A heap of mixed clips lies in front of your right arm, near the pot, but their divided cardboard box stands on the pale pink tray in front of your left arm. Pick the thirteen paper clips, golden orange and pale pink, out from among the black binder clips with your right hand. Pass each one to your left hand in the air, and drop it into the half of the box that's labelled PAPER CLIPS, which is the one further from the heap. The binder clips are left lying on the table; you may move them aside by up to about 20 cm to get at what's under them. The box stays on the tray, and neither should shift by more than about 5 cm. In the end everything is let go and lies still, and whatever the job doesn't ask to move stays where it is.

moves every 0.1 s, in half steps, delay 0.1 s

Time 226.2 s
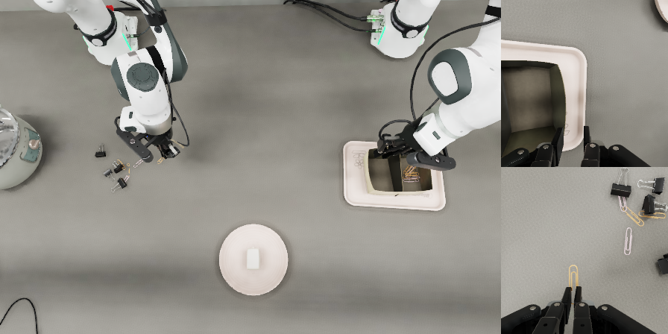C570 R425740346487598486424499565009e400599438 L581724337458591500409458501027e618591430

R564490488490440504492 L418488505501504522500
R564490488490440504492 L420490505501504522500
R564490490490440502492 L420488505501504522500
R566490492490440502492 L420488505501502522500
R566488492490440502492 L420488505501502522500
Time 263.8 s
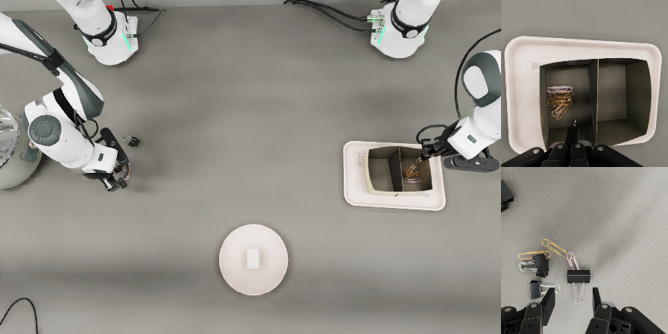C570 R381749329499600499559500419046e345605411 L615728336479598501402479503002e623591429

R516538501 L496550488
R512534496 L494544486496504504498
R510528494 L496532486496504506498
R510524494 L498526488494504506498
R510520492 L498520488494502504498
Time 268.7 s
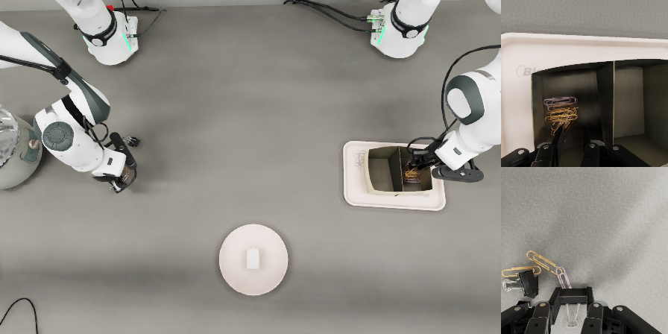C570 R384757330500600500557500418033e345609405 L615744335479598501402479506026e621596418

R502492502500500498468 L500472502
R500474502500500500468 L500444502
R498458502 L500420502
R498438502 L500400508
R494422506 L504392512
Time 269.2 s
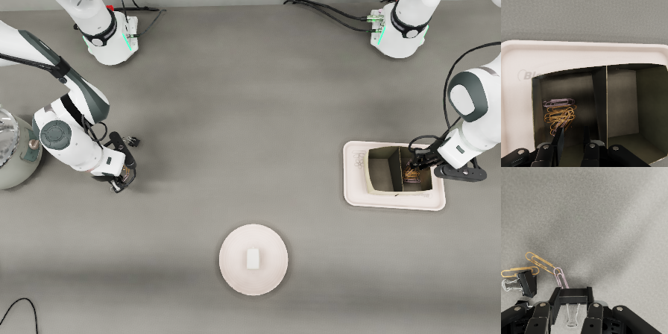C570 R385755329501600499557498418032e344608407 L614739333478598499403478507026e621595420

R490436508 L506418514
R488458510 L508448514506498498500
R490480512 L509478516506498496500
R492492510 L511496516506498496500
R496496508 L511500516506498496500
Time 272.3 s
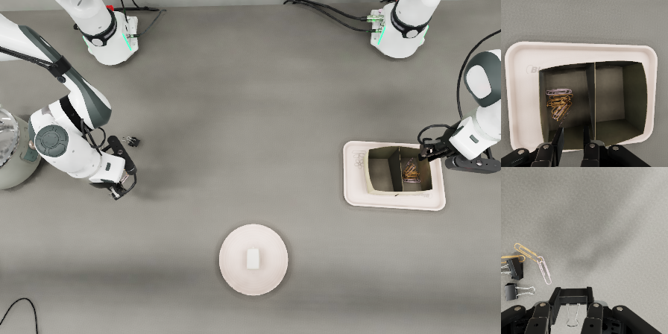C570 R389746322500600500559500419032e348607407 L614726335479598501402479506026e623591430

R501558468
R495540474
R491530478496504504490
R491522480496502504514
R491518482494502504514
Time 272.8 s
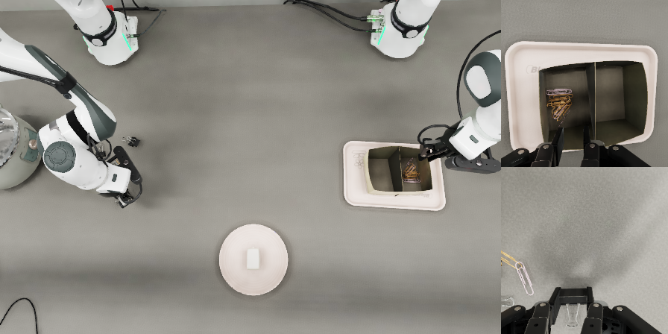C570 R391755319502600502558501419032e347614400 L614727335479598501402479506026e623591430

R491516484494502504514
R491516484494502504510
R493516484496502504500
R493516484496502504500
R496516486
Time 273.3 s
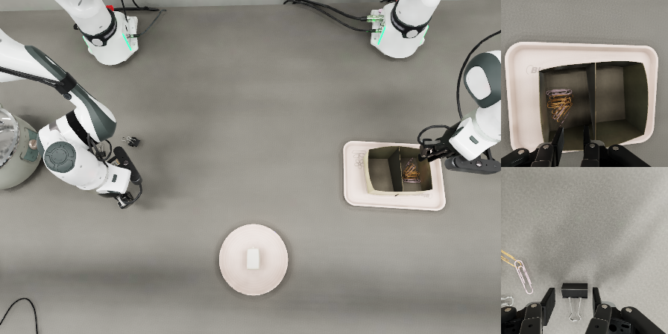C570 R390755318501600502558501419046e347615400 L614727335479598501402479506026e623591429

R498514488
R500508492
R500502494
R500498498
R500482500
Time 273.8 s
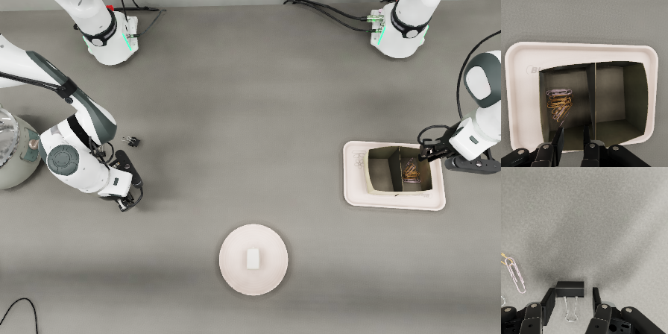C570 R390757316500600501557501418046e346617398 L614727335479598501402479506026e623591429

R500470502
R500446504
R498424506
R483432529502488500482
R468450551504476500482
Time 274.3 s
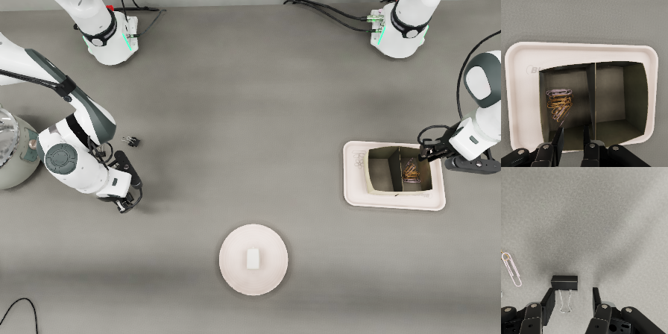C570 R390753314500600498558499419046e347616399 L614727335479598501402479506026e623591429

R468470557506478498483
R464486569506474498500
R468490567506472498500
R472490563504472498500
R480486553502478498500
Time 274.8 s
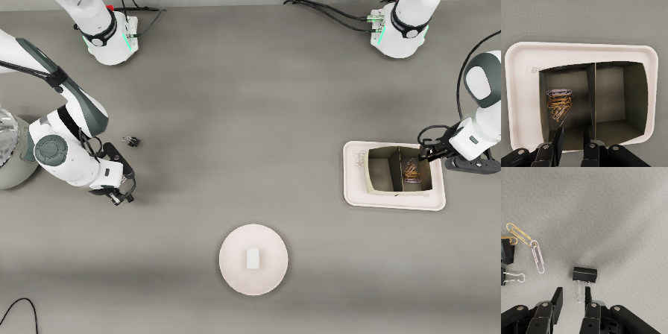C570 R385751318499600499568500427029e344612403 L614727335479598501402479506026e623591429

R482484549502480498500
R481482545502480500500
R479484543502480500500
R479484543500482500500
R479486543500482500500
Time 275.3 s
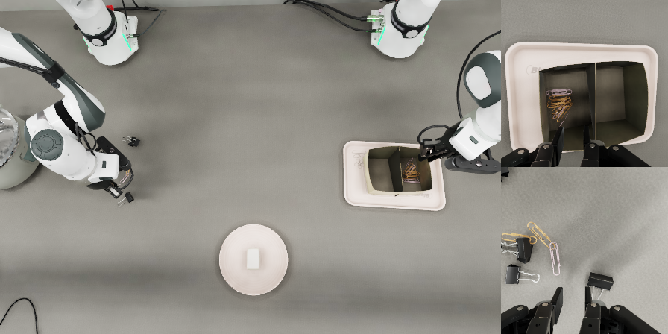C570 R383751323500600500575500434029e343610405 L614727335479598501402479506026e623591429

R477486543500482500500
R479484539500484500500
R483484533500488500500
R487484528500490502500
R489484526500492502500
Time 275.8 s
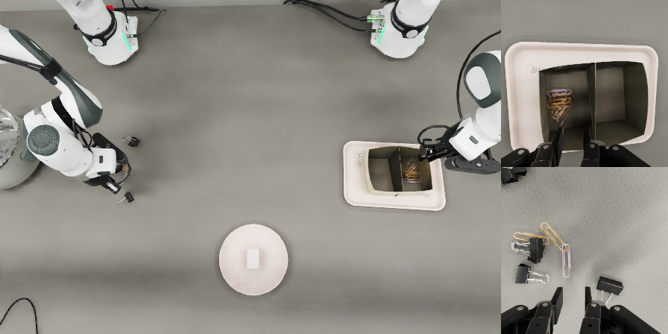C570 R381751325501600500579499438029e342609407 L614727335479598501402479506026e623591429

R491484524500492502500
R489484524500492502500
R489486522500494502500
R491488516
R496494510
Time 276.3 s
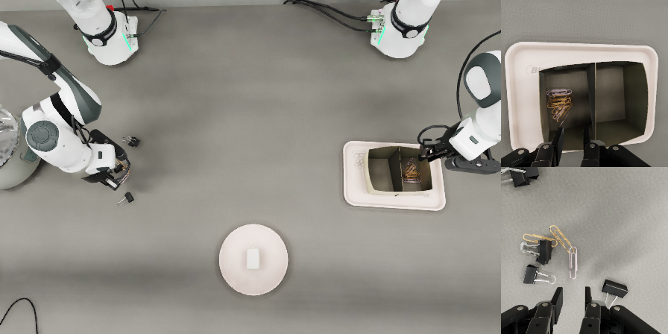C570 R380750328500600500581500441029e342607409 L614727335479598501402479506026e623591429

R502498502
R504500498
R506502496
R506502496
R506502496
R506502496
R506502496
R504502496
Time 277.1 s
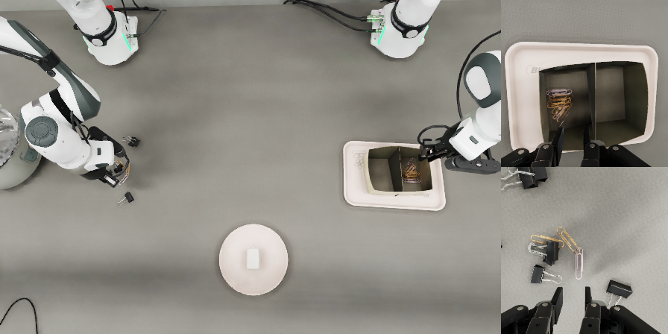C570 R380749329499600499581500441029e342606411 L614727335479598501402479506026e623591429

R504504496
R504502496
R504504496
R504504496
R504504498
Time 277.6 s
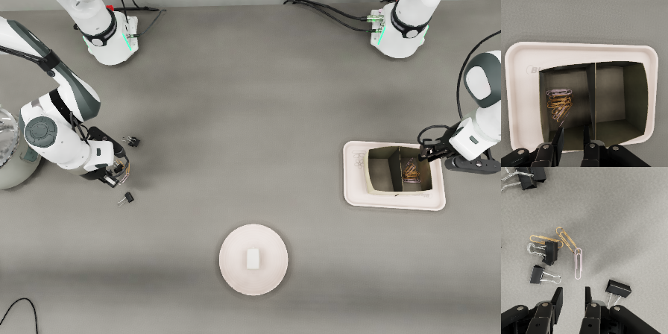C570 R380749329500600500581500441029e342606411 L614727335479598501402479506026e623591429

R504504498
R502504500
hold
hold
hold
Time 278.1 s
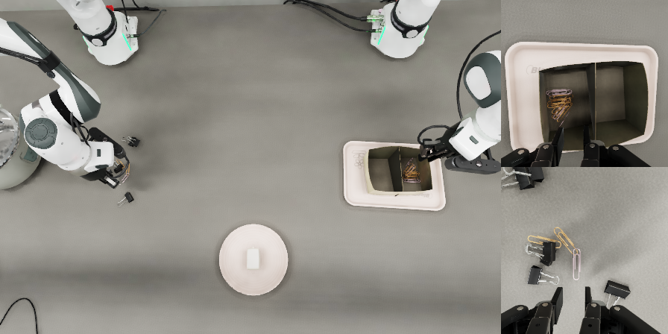C570 R380749328500600500581500441029e342606410 L614727335479598501402479506026e623591429

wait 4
R504512510
R511524518
R515532522
R513530522
R506530514
R498528508
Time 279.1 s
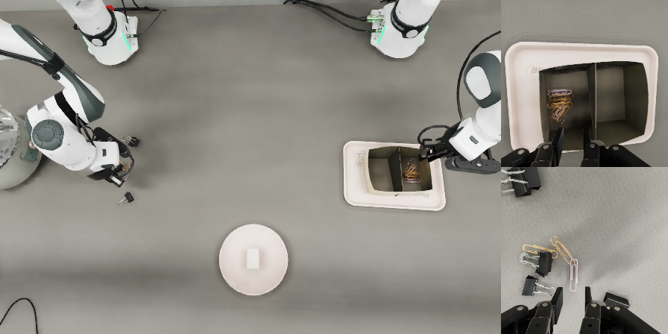C570 R383752330501600502582500442029e342607408 L614727335479598501402479506026e623591429

R494524504496504502500
R494524502496504502500
R494522502494504502500
R494522500494502504500
R496520498494502504500
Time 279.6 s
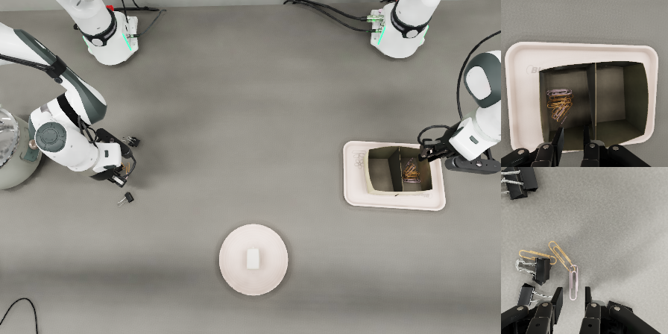C570 R383756331502600502581500442029e342609407 L614727335479598501402479506026e623591429

R496518500494502504500
R496516498494504504500
R496514496494504504500
R496512496494502504500
R496510496494502502500
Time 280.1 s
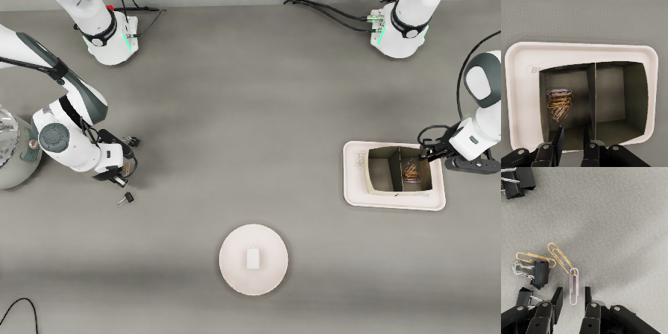C570 R383758332502600502581500442029e342610406 L614727335479598501402479506026e623591429

R496508494494502502500
R494506494494502502500
R494506496496502504500
R496506498
R498504498
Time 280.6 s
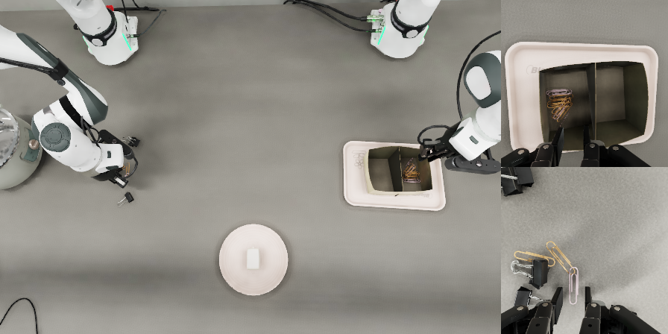C570 R383758331501600501581500442029e342610405 L614727335479598501402479506026e623591429

hold
hold
hold
R500502500500500500481
R500502500500500500481
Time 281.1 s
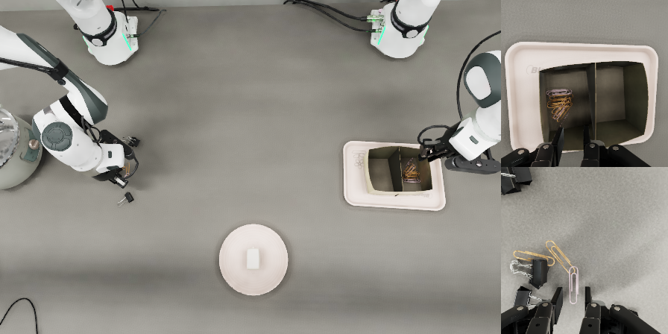C570 R383759331500600500581500441029e342611405 L614727335479598501402479506026e623591429

R500502500500500500482
R498502504
R496502504
R498502504
R498502504
R498502504
R496502504
R496502504
R498502504
R498496504500500500491
R496490504500500500491
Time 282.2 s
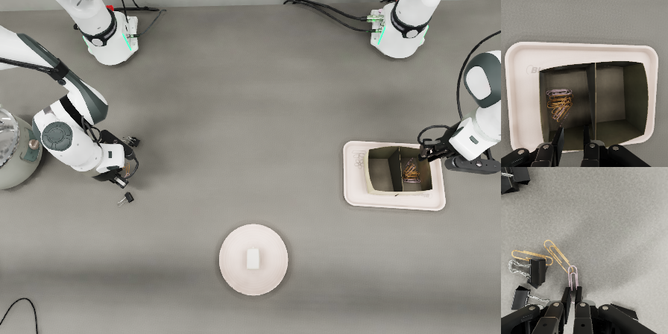C570 R383759331500600500581500441010e342611405 L614727335479598501402479506026e623591429

R496474504500500500491
R498456504500500500492
R496432504500500500492
R496410504500500500492
R492420508
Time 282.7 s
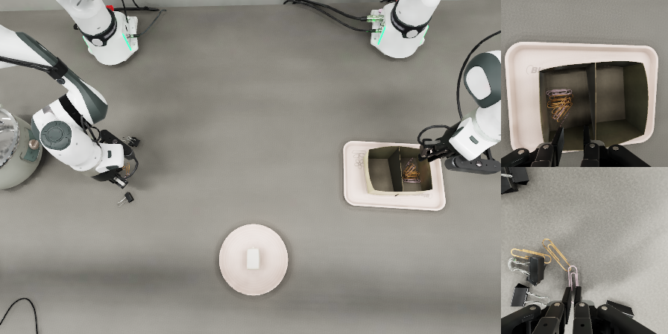C570 R383756330501600499580499441008e342610406 L614727335479598501402479506026e623591429

R490438514
R493460522
R497474526506498500492
R497480526506498498492
R497480520
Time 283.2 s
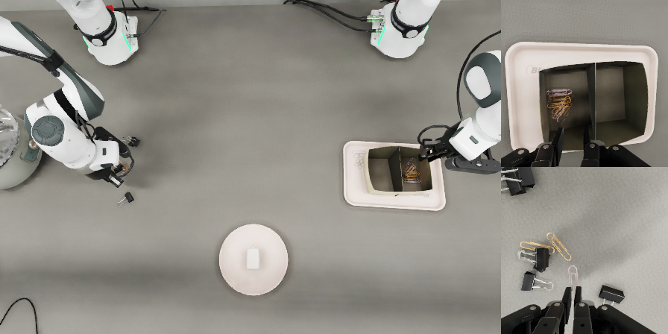C570 R383750329500600499580499440008e343606410 L614727335479598501402479506026e623591429

R496482514
R496488508
R500494504
hold
R504502496
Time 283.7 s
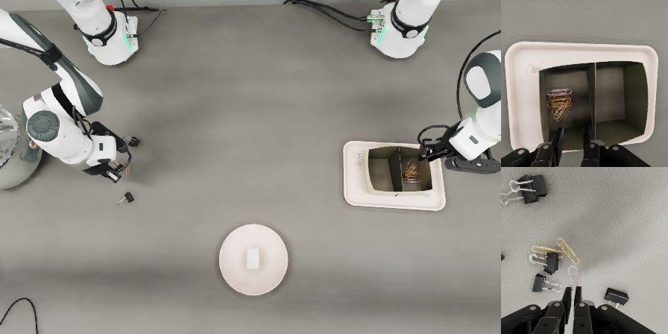C570 R382747332500600500581500441008e343604413 L614727335479598501402479506026e623591429

R504504496
R502504496
R502504496
R502504496
R502504496
R502504496
R502504496
R532498497504506496492 L470498503500500506500
R562494500508514494492 L440494504500500512500
R588488503510520492492 L412492507501498518500
R576490499508516494492 L428492506501500516500
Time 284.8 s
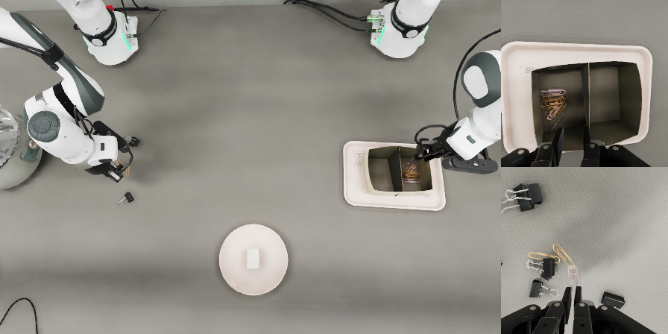C570 R386746333502600502579499438008e344603413 L610726335477597501403477505026e622591429

R578490499508520494492 L424492507501500518500
R580490499510522494492 L418490507501500520500
R592488501512526492492 L404488509501500522500
R574492498510522494492 L422492509503502516500
R578492497510522492492 L418490511503502516500
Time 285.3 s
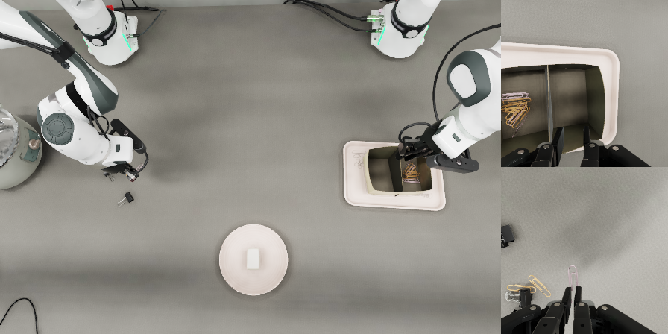C570 R400743334507599507572499431008e347604411 L596725336467594500406467504026e621591430

R580490499510524492492 L414490509503502520500
R592488501510528490492 L400488509503502522500
R572492500508522494492 L422490509503502518500
R576490499508522492492 L418490509503502518500
R582490501510524492492 L412490507503502520500
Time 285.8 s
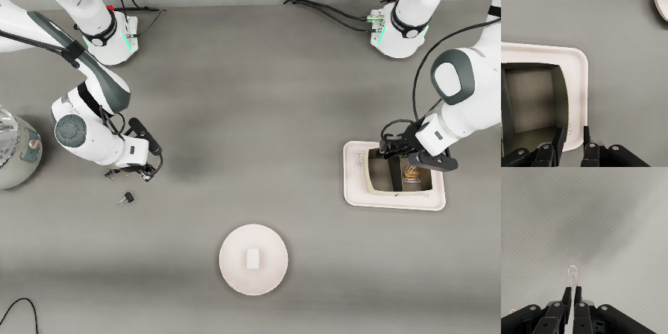C570 R414741335514598510564499423008e350606408 L582723337458591500409458503026e619591430

R594486501512528490492 L398490507503502524500
R574490500510522492492 L418492505503502518500
R576490499508522492492 L416494505505502518500
R580490499508524490492 L410494501505502520500
R594488501510528488492 L396492499503502524500
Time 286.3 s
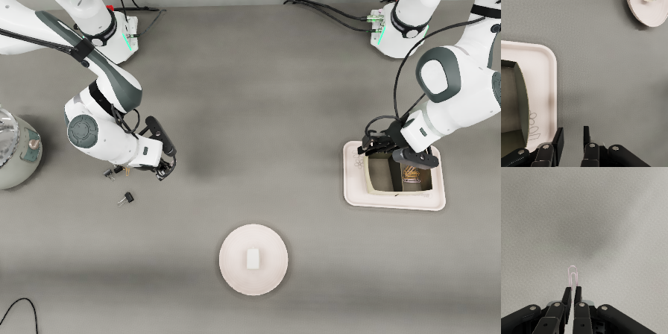C570 R426738336520597513555499417008e352607406 L570722339450587500413450503026e617591431

R576490497508522490492 L414496497503502520500
R582490495506522490492 L412500495503504520500
R586490495506526488492 L406502491503502520500
R598486497506528486492 L392502492505502524500
R578490497506522490492 L412506489505502518500
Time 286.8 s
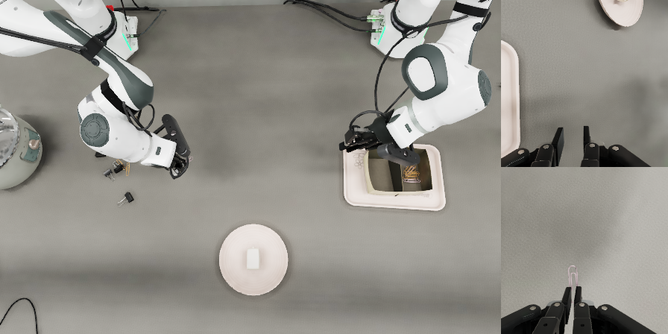C570 R441736337529595514544500410008e355609404 L555718341440580500420440502026e615591431

R582490497506522490492 L408508489505504518500
R586488495506526488492 L402506487503502520500
R600486497506528486492 L390504488503502524500
R580490497506522488492 L408508489503502520500
R582490497506524488492 L406508489503502520500
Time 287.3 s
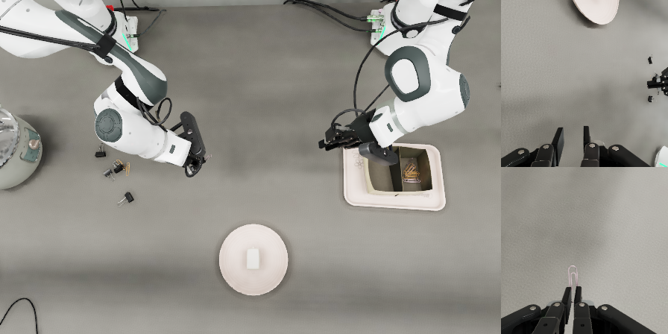C570 R456733339537592512533499406008e358611402 L540716342432574500426432502026e612592428

R586488497506526486492 L402506487503502520500
R598486497505528484492 L390504488503502524500
R580490497504522488492 L408508489503502518500
R584490499504522488492 L404512489503502518500
R588490497506526488492 L400514487503502520500
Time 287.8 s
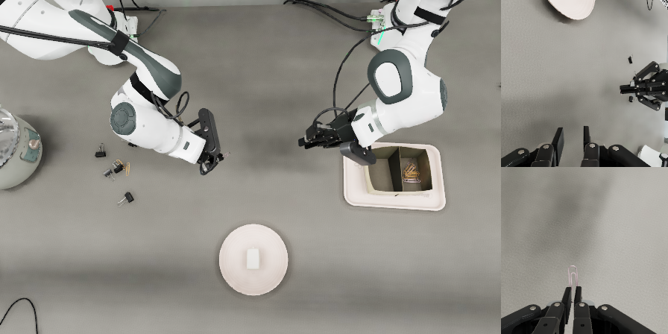C570 R469731340545589509522499402008e362613400 L526715343425567500433425502026e609594425

R594488497506528486492 L394514488503500520500
R578492495504522488492 L408516487503502518500
R568498494504520490492 L415526485502502512500
R558500492502520492492 L427532482502500510500
R554502490502518492492 L433536482500500508500
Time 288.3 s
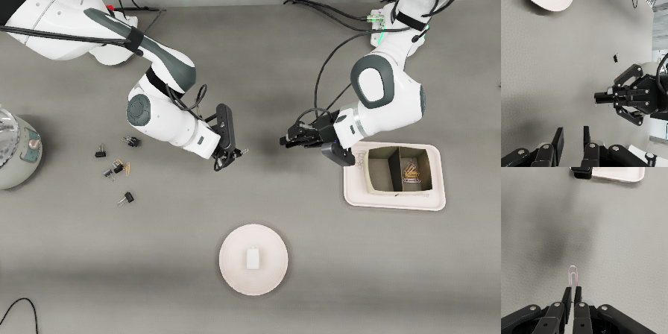C570 R483728341552585505511499401008e367615398 L513715344420560501440420501026e606597421

R550502490502516492492 L439538482
R544502491502514494492 L445536482
R538502491502514494492 L449532482
R534502491502514496492 L453530482
R532502491502512496492 L455528483
